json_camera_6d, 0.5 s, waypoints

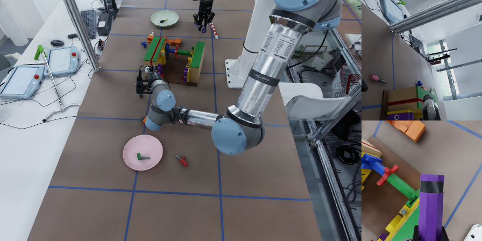R 131 -562 1358, -7 62 78, 91 -28 30, 31. L -159 -251 1143, -33 -57 76, 14 -82 -55, 11. Camera 1026, 0 -58 -82
{"right": {"position": [0.131, -0.562, 1.358], "rotation": [-0.405, -0.736, 0.542, 0.911, -0.277, 0.305], "gripper": 0.031}, "left": {"position": [-0.159, -0.251, 1.143], "rotation": [-0.933, 0.074, -0.352, 0.144, -0.821, -0.553], "gripper": 0.011}}

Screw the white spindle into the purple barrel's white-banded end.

{"right": {"position": [0.105, -0.559, 1.330], "rotation": [-0.397, -0.739, 0.544, 0.913, -0.261, 0.312], "gripper": 0.000}, "left": {"position": [-0.155, -0.259, 1.146], "rotation": [-0.940, 0.157, -0.302, 0.076, -0.769, -0.635], "gripper": 0.000}}
